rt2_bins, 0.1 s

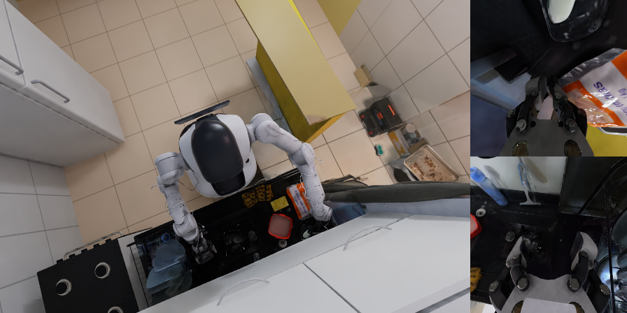R 478 -263 315, 84 12 -53, 15 -99 1, 91. L 558 419 160, 31 16 -94, -74 -57 -35, 0. Camera 273 -22 1631, -18 8 -98, 39 92 0

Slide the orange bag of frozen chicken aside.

0 128 128 128 128 128 128 65 128 128 128 128 129 128 255
